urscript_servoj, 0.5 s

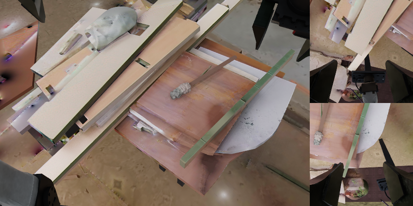R joints 15 92 96 -75 8 33, 313 -174 214, 35 -5 -93, -32 -94 -7, 72. L joints 10 85 111 -88 4 9, 270 292 307, 48 1 -88, 0 -100 -1, 87. Camera -79 5 551, 58 10 -81, 11 -99 -5
servoj([0.2561, 1.5998, 1.6722, -1.3022, 0.1426, 0.5737]) # right
rq_move(45) # right
servoj([0.1800, 1.4773, 1.9390, -1.5388, 0.0748, 0.1618]) # left
rq_move(0) # left

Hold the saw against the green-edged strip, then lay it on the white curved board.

servoj([0.4084, 1.8066, 1.7004, -1.2513, 0.1973, 1.0118]) # right
rq_move(67) # right
